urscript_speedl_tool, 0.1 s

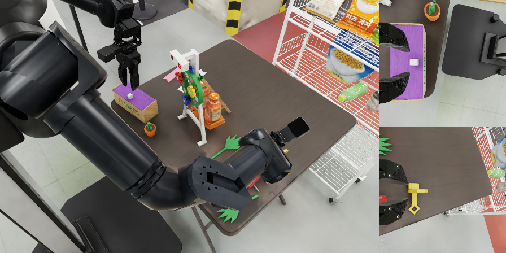R 306 857 570, 42 80 44, 47 22 -85, 26. L -251 843 885, -11 99 -13, -76 0 65, 45. Camera 820, 0 78 63, 100 0 0

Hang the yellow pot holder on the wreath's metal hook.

speedl(in_tool([0.002, 0.003, 0.007, 0.00, 0.00, 0.00]), a=5) # right
rq_move(184) # right
speedl(in_tool([0.000, 0.000, 0.000, 0.00, 0.00, 0.00]), a=5) # left
rq_move(130) # left
